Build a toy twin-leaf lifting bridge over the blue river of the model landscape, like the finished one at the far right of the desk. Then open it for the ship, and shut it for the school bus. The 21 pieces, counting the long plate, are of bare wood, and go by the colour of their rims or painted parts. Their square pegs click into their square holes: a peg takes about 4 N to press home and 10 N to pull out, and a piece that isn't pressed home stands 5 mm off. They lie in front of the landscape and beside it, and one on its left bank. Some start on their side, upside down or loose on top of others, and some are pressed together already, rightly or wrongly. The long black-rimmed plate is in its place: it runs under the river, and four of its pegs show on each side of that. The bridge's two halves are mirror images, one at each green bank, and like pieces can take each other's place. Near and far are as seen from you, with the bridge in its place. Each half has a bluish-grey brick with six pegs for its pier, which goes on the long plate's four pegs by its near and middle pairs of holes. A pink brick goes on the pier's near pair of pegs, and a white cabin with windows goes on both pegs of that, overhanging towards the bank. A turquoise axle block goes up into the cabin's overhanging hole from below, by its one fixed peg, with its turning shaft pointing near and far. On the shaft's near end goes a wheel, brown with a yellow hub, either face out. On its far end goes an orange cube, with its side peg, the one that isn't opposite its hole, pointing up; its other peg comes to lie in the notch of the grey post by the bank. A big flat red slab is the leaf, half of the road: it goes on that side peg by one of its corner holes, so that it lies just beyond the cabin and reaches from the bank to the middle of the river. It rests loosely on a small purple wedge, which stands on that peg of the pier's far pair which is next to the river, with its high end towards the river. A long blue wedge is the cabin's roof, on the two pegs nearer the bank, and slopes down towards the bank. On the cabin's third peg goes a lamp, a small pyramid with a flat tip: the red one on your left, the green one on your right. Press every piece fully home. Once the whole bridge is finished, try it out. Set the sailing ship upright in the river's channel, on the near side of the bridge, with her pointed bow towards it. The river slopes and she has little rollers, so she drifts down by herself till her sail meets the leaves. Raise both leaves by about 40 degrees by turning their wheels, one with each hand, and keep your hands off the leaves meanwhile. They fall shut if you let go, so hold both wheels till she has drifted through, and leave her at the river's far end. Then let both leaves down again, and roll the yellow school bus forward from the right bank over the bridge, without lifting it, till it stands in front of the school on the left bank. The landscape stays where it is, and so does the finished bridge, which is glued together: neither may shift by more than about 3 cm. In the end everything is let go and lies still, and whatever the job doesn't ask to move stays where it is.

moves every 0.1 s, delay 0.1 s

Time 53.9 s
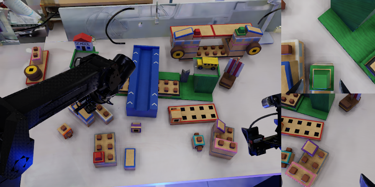C556 R577635320480571568596500528086 L466660354464586536570500571042

L498500498
L498501499
hold
hold
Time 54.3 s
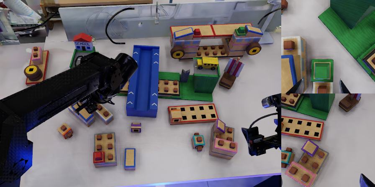C556 R577635320480571568596500528086 L465660354463586535570501572042

hold
hold
L506496493497504499509
L512493485494507497509
L520494473487514494505
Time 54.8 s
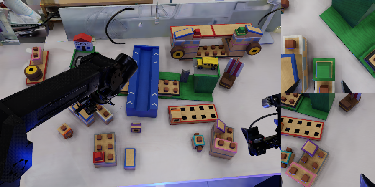C556 R577635320480571568596500528086 L466660351465588533571502570050

L525497467482518493500
L527500462478521492500
L529501459477522491500
L529499458477523490500
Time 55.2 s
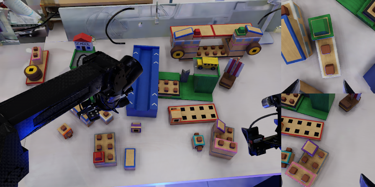C556 R577635320480571568596500528086 L475659340478596520584508553051

L529498459477523490500
L528498459477522490500
L528501458477522491500
L526503459478521492500
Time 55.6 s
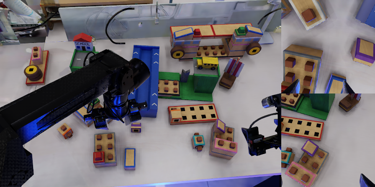C556 R577635320480571568596500528086 L486658327494600497596507526051

L524502461479520492500
L516507472485514494500
L510513480491508496500
L505510489495504498500
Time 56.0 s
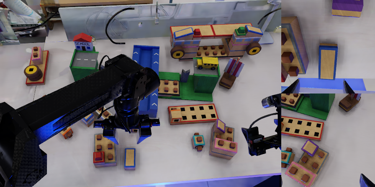C556 R577635320480571568596500528086 L493660315499597478600502505051

L505504495497502498500
L503501497
L503501498
L503501498
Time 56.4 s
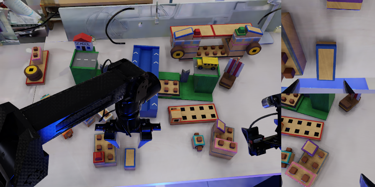C556 R577635320480571568596500528086 L494661314499597476600502502051

L503501498
L502500498
hold
hold
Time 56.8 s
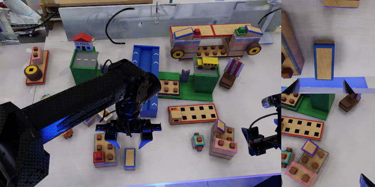C556 R577635320480571568596500528086 L494662313500597474600500502051

hold
L500511497
L500521494
L502526493
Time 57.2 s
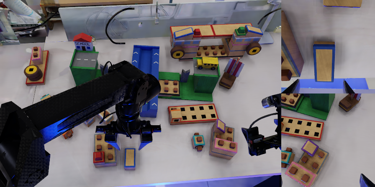C556 R577635320480571568596500528086 L494664312500596473600501502051

L503525494
L503520496
L502516497
L502508499
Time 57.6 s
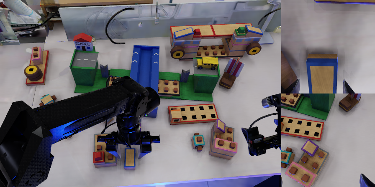C556 R577635320480571568596500528086 L494673310500596473600501501051

L502503500
hold
hold
hold
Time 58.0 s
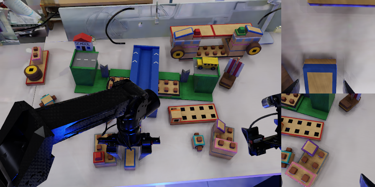C556 R577635320480571568596500528086 L494675310500597474600500501051

L501500500500499499460
L500500500500500499460
L500500500500500500463
L499500500500500500470
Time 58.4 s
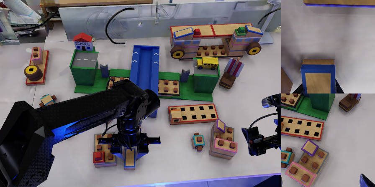C556 R577635320480571568596500528086 L495675310501597474600500501031

L499500500500500500470
L499500500500500500470
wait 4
L499490500
L499481500500501500490
L497471506502509498490
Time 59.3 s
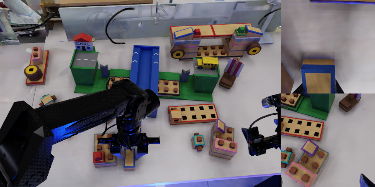C556 R577635320480571568596500528086 L494673310500596473600500501031

L494466511504517497490
L489468516506528496490
L486472519508536495490
L485477522508541495490
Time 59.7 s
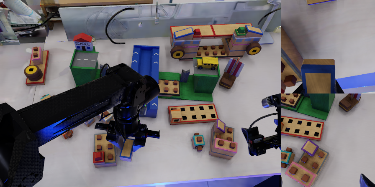C556 R577635320480571568596500528086 L492662314500598478597495477031

L486479523508543495490
L486482524508544497490
L486483524508545498490
L486485525507546500490
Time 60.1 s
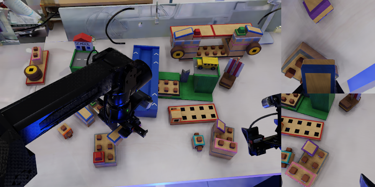C556 R577635320480571568596500528086 L486655322497599489573495431031

L486487525507546501490
L486491525506546503490
L487493526506546504490
L487495527505546505490
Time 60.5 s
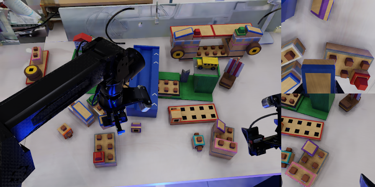C556 R577635320480571568596500528086 L479651332491600500517502402031

L487499527505546506490
L488502527504546508490
L488505527503545509490
L489510526502541510490
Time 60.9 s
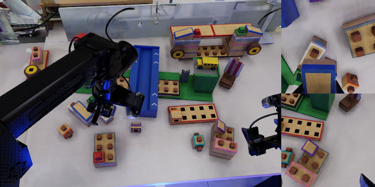C556 R577635320480571568596500528086 L473651341486598511462505408031

L491516523502538510490
L495520516502526507490
L499521511502514503490
L501512508502506501490
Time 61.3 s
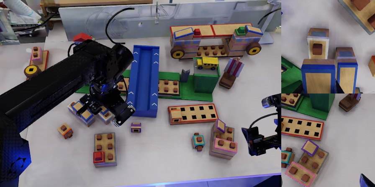C556 R577635320480571568596500528086 L470659346482597516433499426031

L502504506502503500490
L501500504
L501500502
L501500502
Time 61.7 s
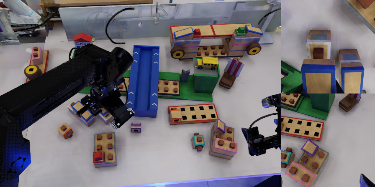C556 R577635320480571568596500528086 L470660347482597517431500428031

L501499502
L501499502
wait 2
L503503501
L504507501500501501490
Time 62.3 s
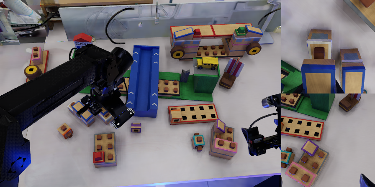C556 R577635320480571568596500528086 L470660348482597518431500428031

L504508500
L502506500
L500503500
L499503499
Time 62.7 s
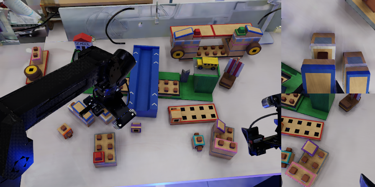C556 R577635320480571568596500528086 L471662348482597519430500429031

L499503499
L499502499
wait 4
L499502501
L498503501
L498503501
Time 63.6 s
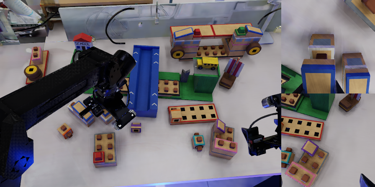C556 R577635320480571568596500528086 L471663348481597518430500429031

L500503500
L500502500
L500502500
L500502501
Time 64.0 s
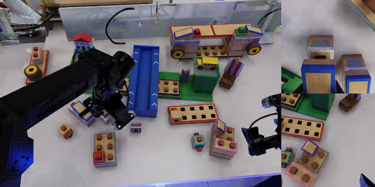C556 R577635320480571568596500528086 L471664348481597518430500429031

hold
L500502500
L500502500
L500503500
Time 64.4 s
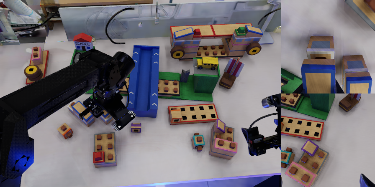C556 R577635320480571568596500528086 L471665348481597518430500429031

L500504500
L500506499499499500490
L500507498
L500507498498499500490
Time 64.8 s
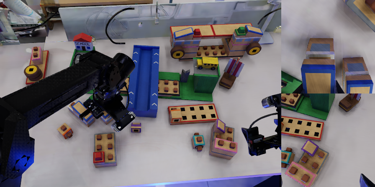C556 R577635320480571568596500528086 L471666348481596518430500429031

L500509497
L500511495496500500490
L500512495496500500490
L501513494496500500490
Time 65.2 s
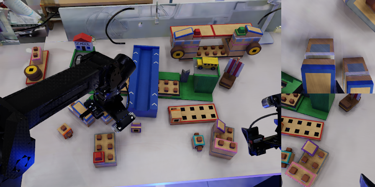C556 R577635320480571568596500528086 L471666348480596518430499429031

L500515493495500499490
L500515492495500499490
L501516491494500499490
L500518490493500500490
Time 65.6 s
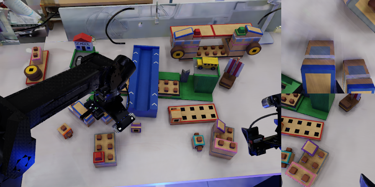C556 R577635320480571568596500528086 L471667348480596519430499429031

L500500500500500500490
hold
L500503499
L500503499
L500502498499500500514
L501500498499500500513
L500500498499500500510
L500500499
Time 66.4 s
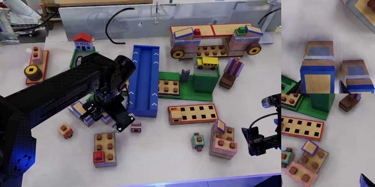C556 R577635320480571568596500528086 L471667348480596518430499429042

hold
hold
hold
R486504504499497500460 L502485496500499499500
R472507507498495499460 L504472493
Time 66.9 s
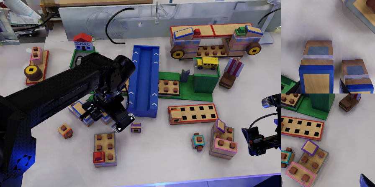C556 R574635320479571567595499531071 L470666348479596518430498429042

R459510511497495499469 L495468487502489492500
R453511514497496498488 L484471483503479486500
R449512516498496498500 L475478483504470480500
R448511518498496498500 L472484484505466478500
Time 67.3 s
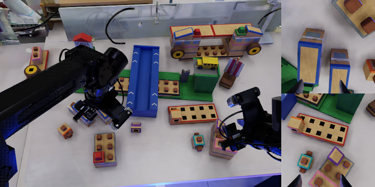C556 R558640323474575561591499541041 L467656342486597518443507418042

R446509519498495499500 L473486484506465476500
R445508519499495499500 L473486485507464475500
R444508518499495499500 L474485485507464475500
R444508518499495498500 L474484486507465475500
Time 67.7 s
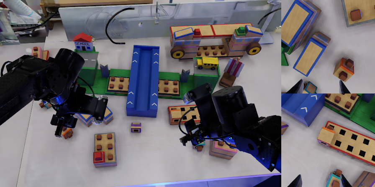C556 R532646329470580552586499551041 L452650333506597525496526403042

R443508518498494499500 L474484486507465475500
R444509518498494499500 L473485487507465476500
R444510517498493498500 L473485487507465476500
R443510517498493498500 L472484487507465475500
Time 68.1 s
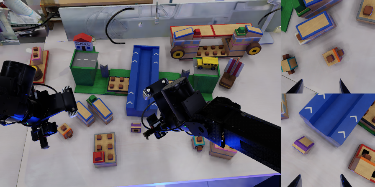C556 R509651334466583545580499561041 L440645326518590540547528416042

R444510516498493498500 L472483487507465475500
R445511514497493498500 L473483487507466475500
R448511513497493498500 L474484487507467476500
R451511511496493498500 L474485488507469477500
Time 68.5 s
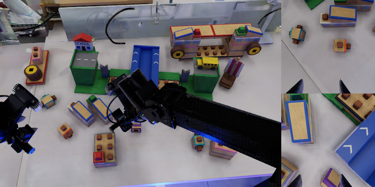C556 R486656340464585539573500568041 L428639319519579558585515450042

R465513509497496498500 L479487491506475481500
R478515507498497498500 L484489493505480485500
R491509505 L493494498503489491500
R498501502 L499497501502497495500
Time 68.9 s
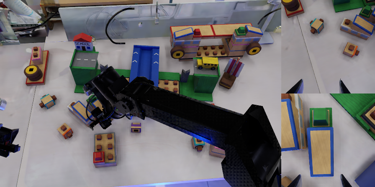C556 R476662343464587534570500571041 L420635315515572567597501477042

R500497500 L502499502
R500497500 L502498502
R500497501 L502498502
R500497500 L502498503
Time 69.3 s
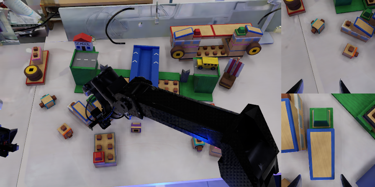C556 R476662343464587534570500572041 L421635315516572567597499477042

R500497500 L501498502
R500498500 L500499502
R500498500
R500498500
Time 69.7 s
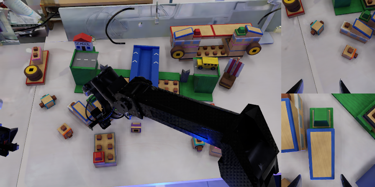C556 R476662343464587534570500572041 L421635316517571568597499476042

hold
hold
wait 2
R496509505
R492519509
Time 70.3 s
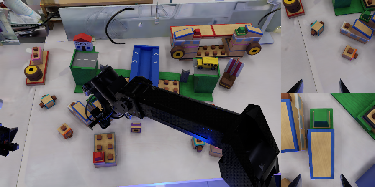C556 R475661343464587535570500572041 L421635316517571568597499476042

R490527512
R491529511
R492522510
R493517508
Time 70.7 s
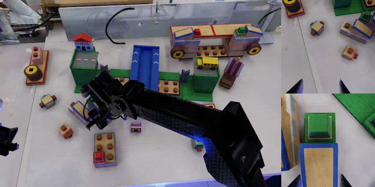C556 R472670346465587534570500572041 L421635316517571568597499476042

R496510506
R498506503
R500504502
R500504501
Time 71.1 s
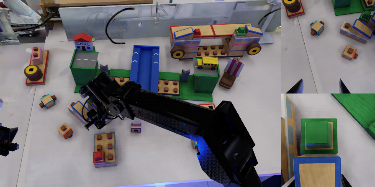C556 R471672348464587535570500572041 L421635316517571568597499476042

R500504501
R500504501
R500504501
R500502500
hold
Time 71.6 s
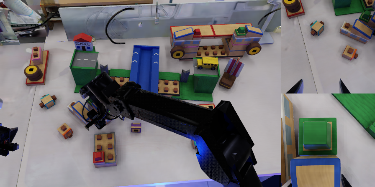C556 R471673348464587535570500572041 L421635316517571568597499476042

hold
hold
R500501500501501500460
R500501500501501500460
R500500500500500500470
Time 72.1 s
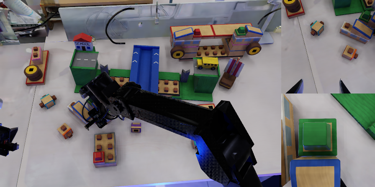C556 R471673348464586535570500572031 L421635316517571568597499476042

R500500499500500500469
R500501499500500500469
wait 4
R501491500
R501482499
